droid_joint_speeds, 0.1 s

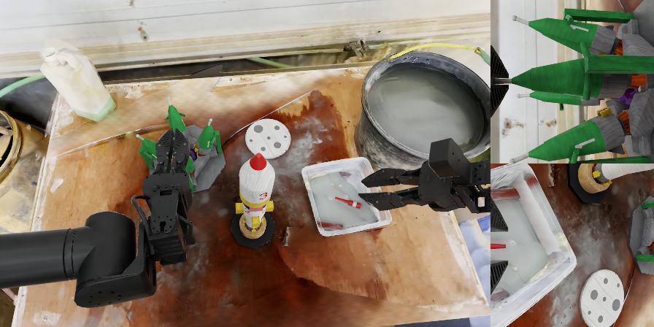R joints -56 -98 77 -121 -53 15 38, 387 -289 110, 27 59 -76, 91 -41 1, 28. L joints -74 50 -104 -129 -103 10 -83, 508 118 179, 97 -1 -26, 1 100 1, 6. Camera 155 -5 761, 44 -3 -90, -7 -100 0

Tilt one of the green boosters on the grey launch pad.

[0.00, 0.00, 0.00, 0.00, 0.00, 0.00, 0.00, 0.74, -0.03, -0.02, 0.02, 0.10, 0.04, 0.00, 0.09, 1.00]
